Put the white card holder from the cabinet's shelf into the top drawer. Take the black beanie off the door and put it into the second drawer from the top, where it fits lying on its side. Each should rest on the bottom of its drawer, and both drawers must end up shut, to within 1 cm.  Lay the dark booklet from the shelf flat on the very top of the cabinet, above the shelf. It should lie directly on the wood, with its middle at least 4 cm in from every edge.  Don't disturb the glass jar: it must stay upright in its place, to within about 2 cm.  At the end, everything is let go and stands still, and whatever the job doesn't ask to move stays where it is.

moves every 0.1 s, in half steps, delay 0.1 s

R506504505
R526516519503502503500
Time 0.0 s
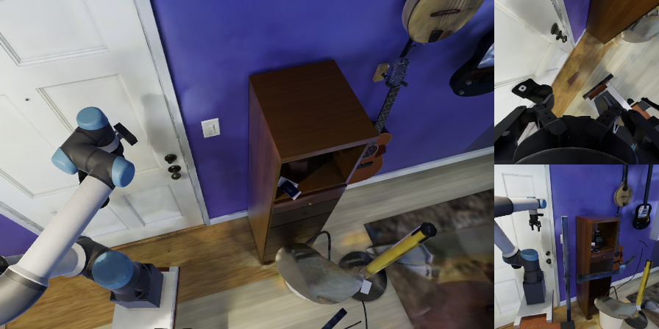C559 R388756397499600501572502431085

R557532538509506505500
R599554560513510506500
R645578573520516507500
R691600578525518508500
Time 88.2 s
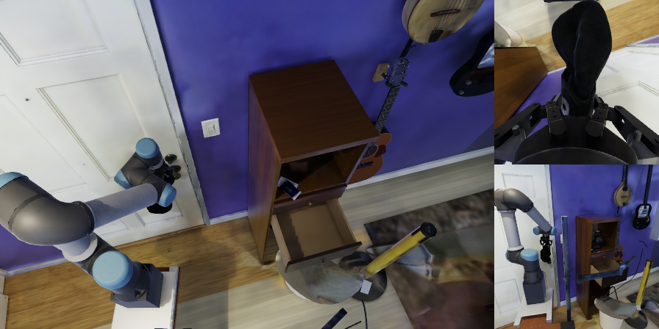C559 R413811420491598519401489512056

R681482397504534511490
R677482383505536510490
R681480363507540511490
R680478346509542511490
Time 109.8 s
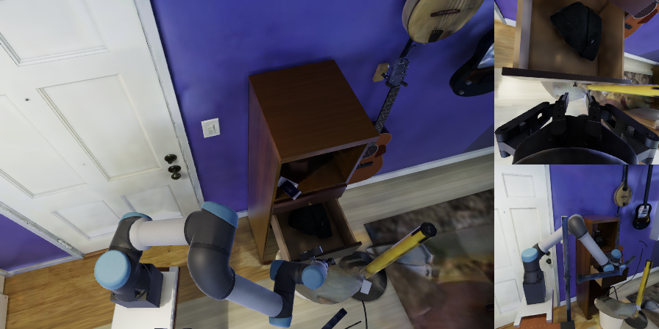C559 R581852334532587538587458524033

R500522503
R500534506
R499536507
R499542507
R498546509
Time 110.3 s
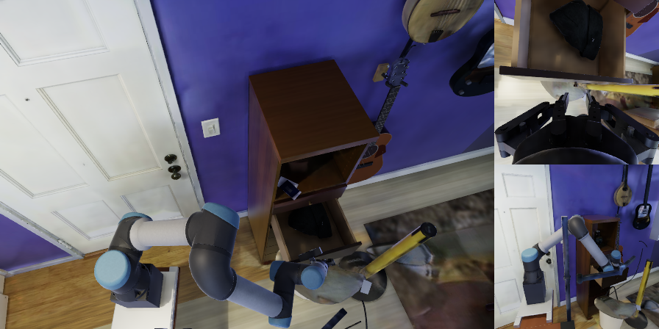C559 R581855334532587538587457524033

R497550510
R497554513
R497554513
R497556513
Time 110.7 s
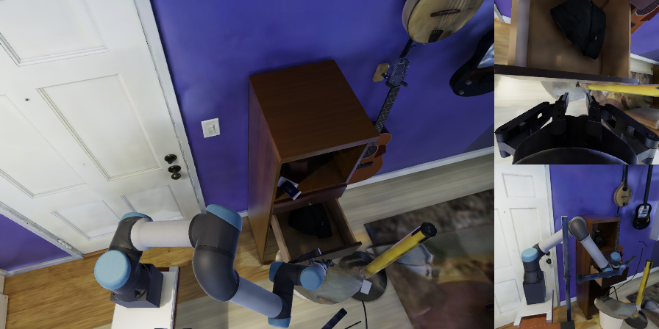C559 R581861335533587538587457523033

R497556513
R495548522
R491540532503498500500
R489534541
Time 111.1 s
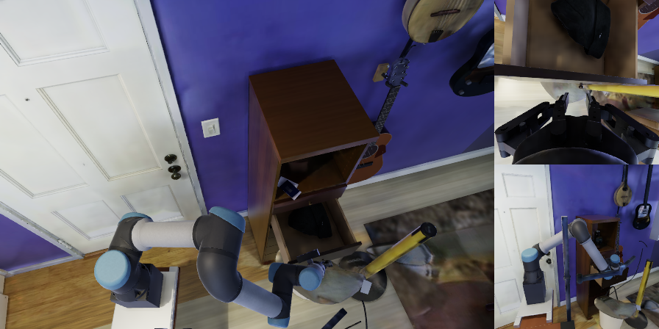C559 R581865336533587538587457523033

R488528548506496500500
R486528551506496500500
R483526554507496501500
R483526554507496501500
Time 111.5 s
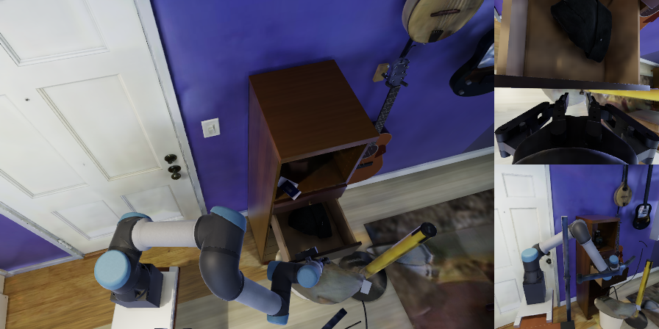C559 R580868340533586540587456523033

R485522545506496500500
R484520547506496500500
R484516550506496500500
R482514553507494501500
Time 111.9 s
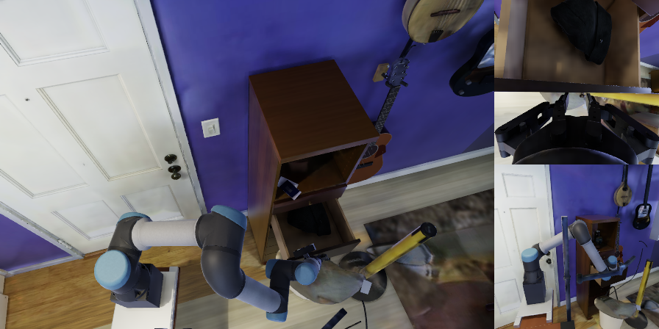C559 R579869345534584542586454523033

R481514557507494501500
R478512560507494501500
R480512561507494501500
R478512563507494501500
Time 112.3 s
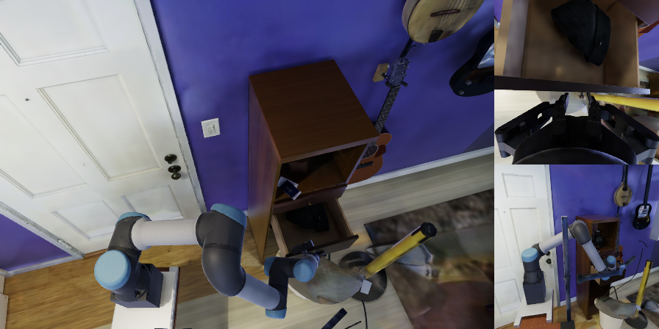C559 R577869350533583545585453523033

R479512559507496501500
R479512559508496499500
R479512559508496499500
R479510559508494499500
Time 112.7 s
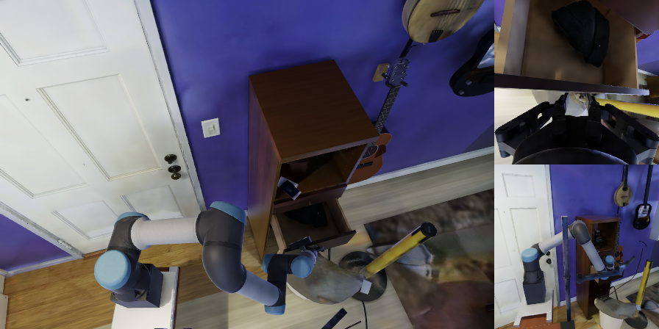C559 R576869356534581548585452523033

R478510560508494499500
R478510560508494499500
R480510561507494501500
R480510561507494501500
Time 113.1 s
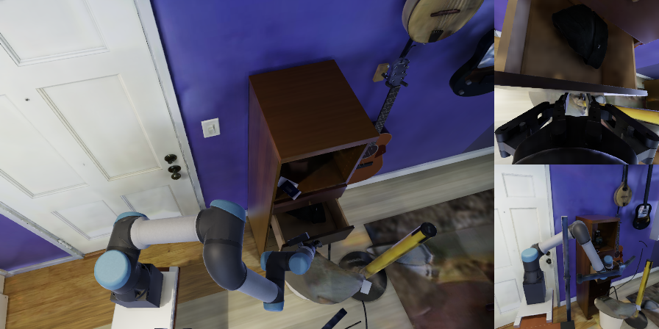C559 R574869362534579551584450523033

R481510557507494501500
R481510557507494501500
R481510557508494499500
R479508559508494499500
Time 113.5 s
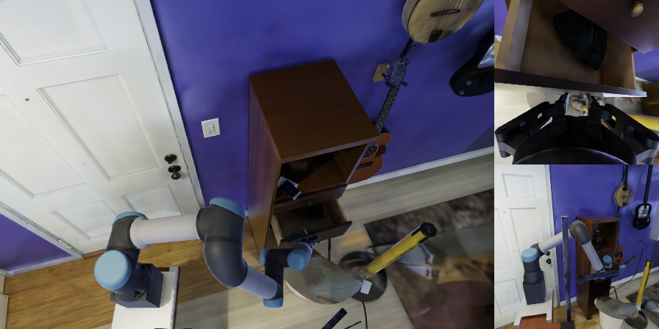C559 R573869368533578553583449523033

R478508560508494499500
R478508560507494498500
R478508560507494498500
R480508561507496498500
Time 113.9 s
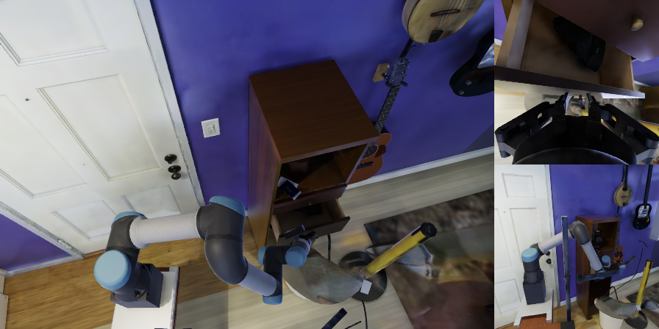C559 R571869373533576556582447523033

R481508557507496501500
R481508557507496501500
R479508559507494501500
R479508559508494499500
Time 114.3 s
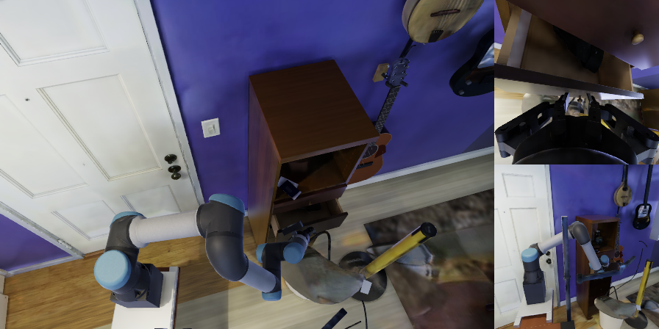C559 R570869378533574558582447522033

R479508559508494499500
R481508560508494499500
R481508560507494498500
R480508561507494498500
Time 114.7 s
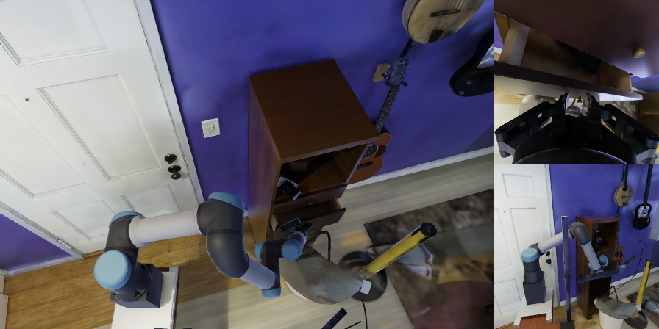C559 R568869384533572561581445522033

R482508555507494498500
R482508555507494498500
R482508555506496500500
R481508557506496500500
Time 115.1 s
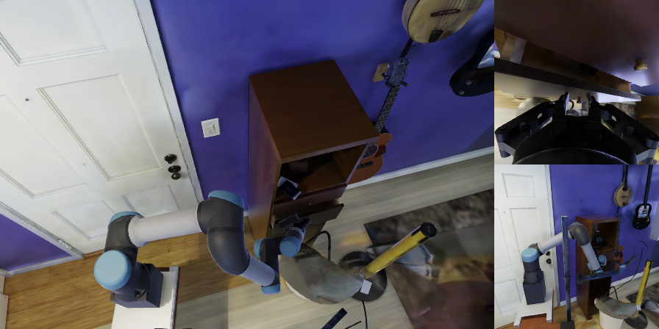C559 R567869390532570564580444521033

R481506557507496501500
R483506551506496500500
R484506547506496500500
R485508542
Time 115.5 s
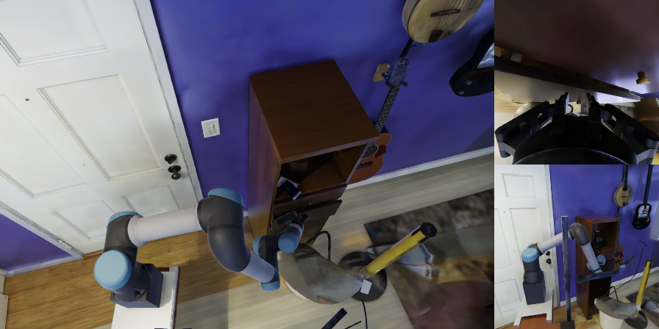C559 R565869395532568565579443521033

R486508538
R487508537
R488508529
R491508523
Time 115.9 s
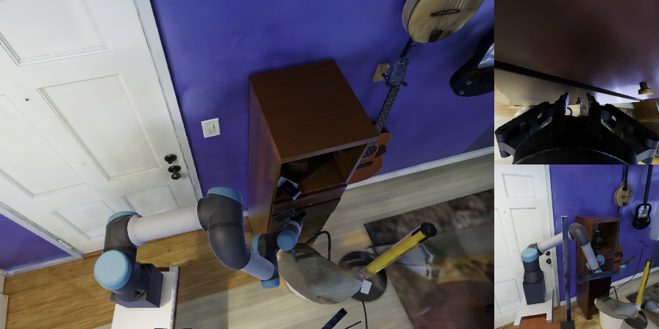C559 R564869398532568566579442521033

R491508516
R494508513
R497504500
R499502489
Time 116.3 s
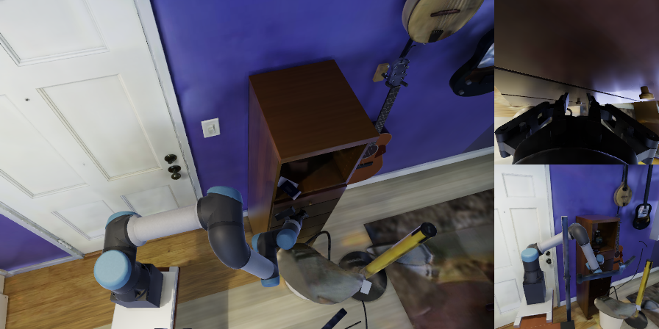C559 R564869399532568566579442521033

R502500476
R505498473499498502500
R506486471496496505511
R505476473495494506511
R504466474492490509511
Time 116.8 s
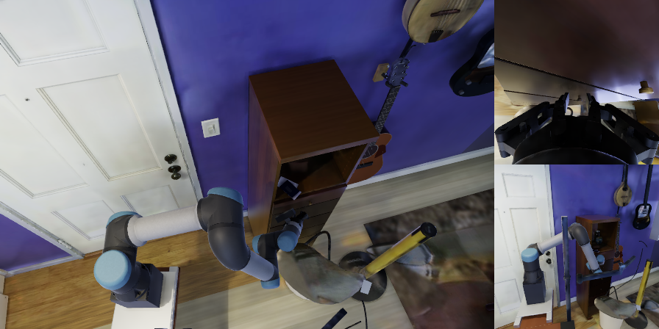C559 R564868396530568566579443522033

R504460474492490509511
R504456474491488511500
R504456474491488511500
R504454477490488512511
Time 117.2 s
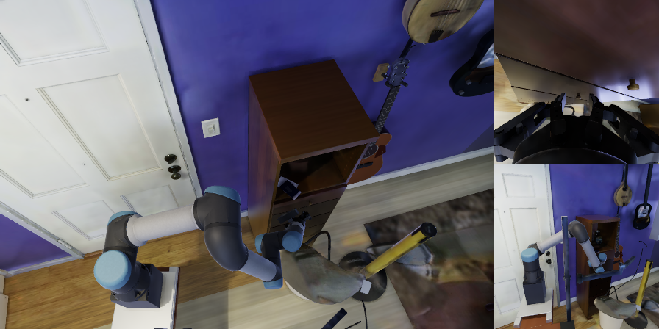C559 R565864393524572565580447528044

R504452480490488512511
R503450484490488512511
R502448486490488512511
R502448486490488512500
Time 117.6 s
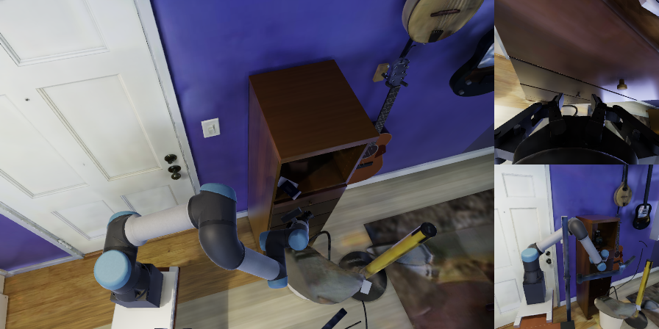C559 R565858391516576563582454535055

R502448486490488512500
R502458488492490509500
R503458490492490509511
R503456490492488509511
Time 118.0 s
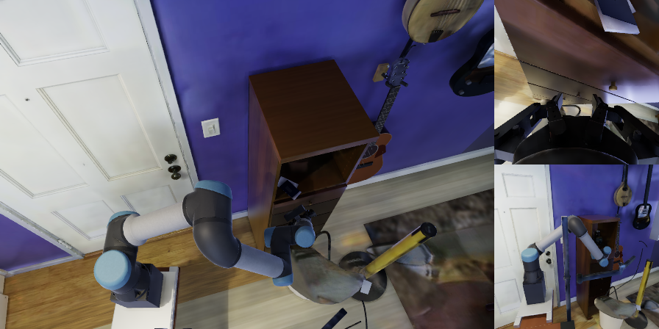C559 R564853390510578561582459539055

R503454490491488511511
R501450490490486512511
R501448490490486512500
R499448492490486512500
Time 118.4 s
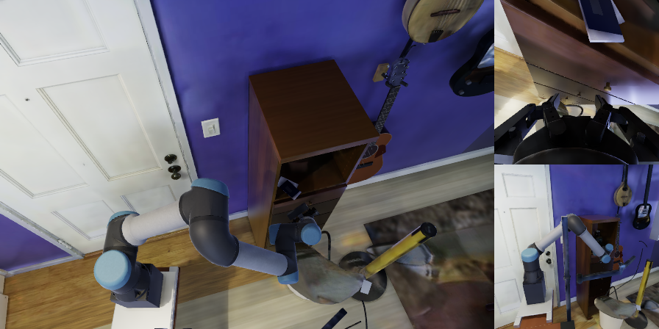C559 R565848389503581558582465545066

R500458494492488509500
R498458496489488509506
R498456496489488509506
R497452497488488511506
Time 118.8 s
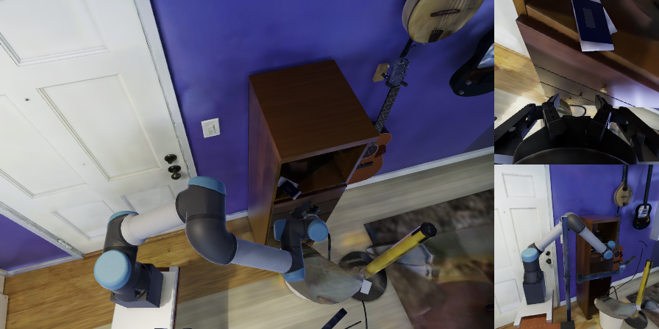C559 R564843388496584555581470551068

R497450497490486512506
R497448497490486512500
R496450499490486512500
R496450502490486512500
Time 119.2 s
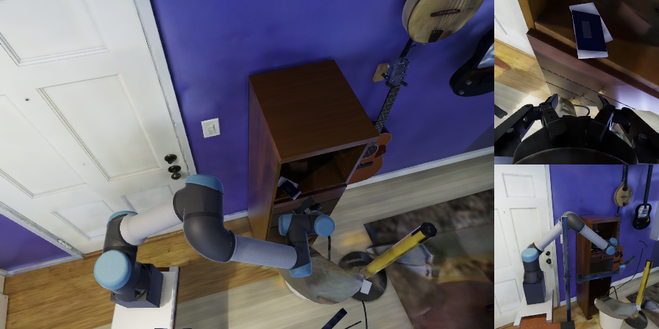C559 R564837387489585551580477556072

R495448503490486512500
R495448506488484514500
R494446508488484514500
R494446508488484514500
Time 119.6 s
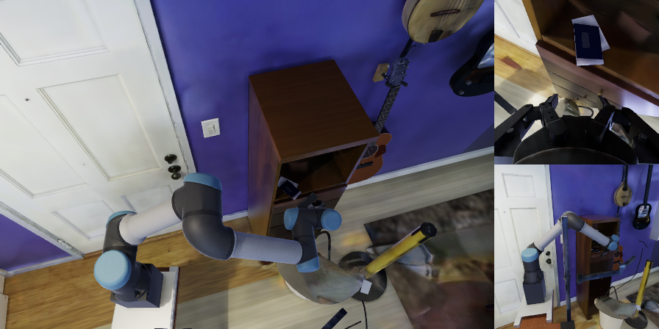C559 R564831388481587546577484562072

R492454506490486512500
R494460513491488511500
R493466520491488511500
R494468526492488509500
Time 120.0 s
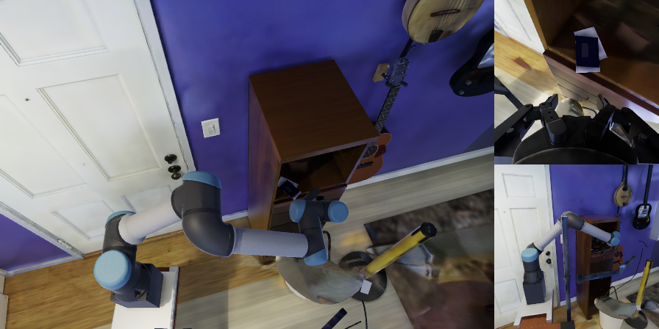C559 R563826389476587542575489565072

R495468530492488509500
R496468533492490509500
R494468535492490509500
R495474530494492508500
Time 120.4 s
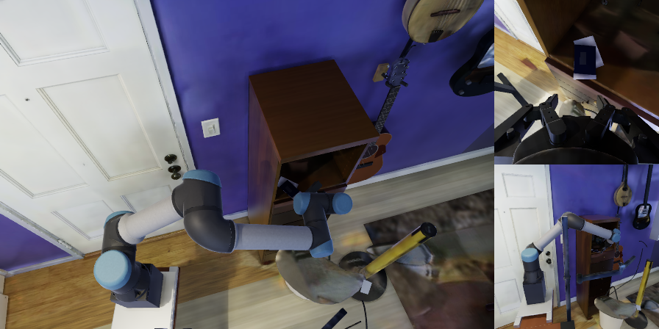C559 R563822392471588538572494569072

R497476531494492508500
R497478534494492508500
R497480537495492509500
R497484531496494507500
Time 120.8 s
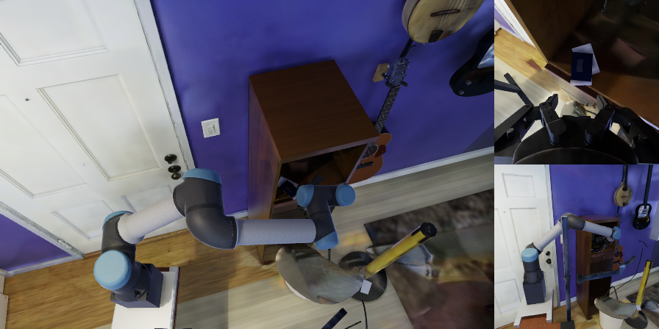C559 R563818396467588535570498571072

R498490524498496506500
R497496516
R498500509
R498502506
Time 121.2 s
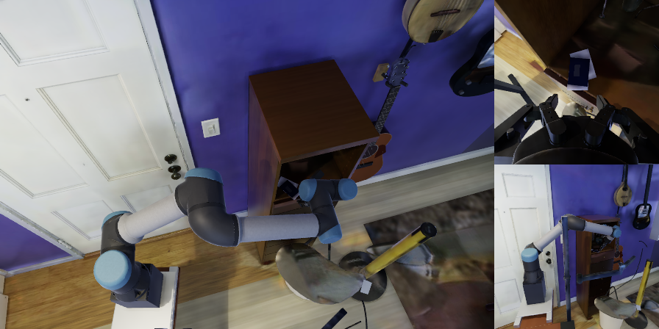C559 R563816399465587534569500572072

R497504503
R499504502
R499506502
R499504502
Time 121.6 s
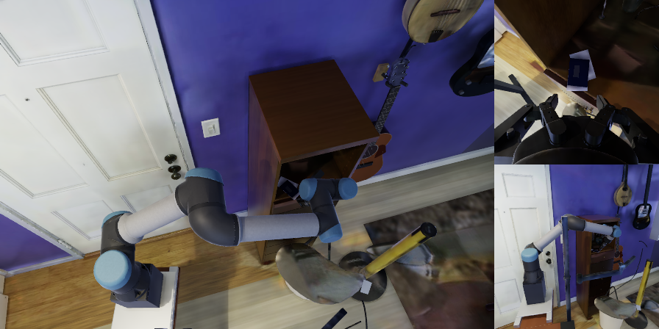C559 R562817399465587534569500572072

hold
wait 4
R493506505
R485512511
R480518517
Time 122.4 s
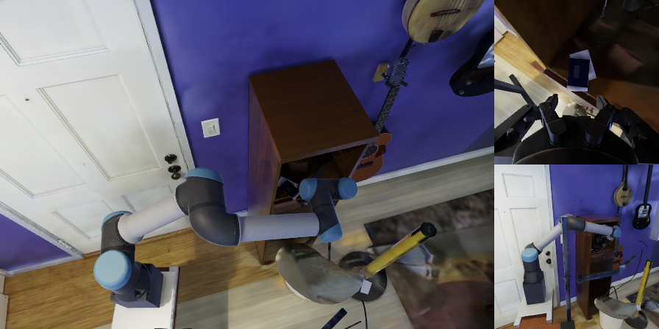C559 R562818399464587533569501572072

R475520523
R472520526
R471520528
R471520528
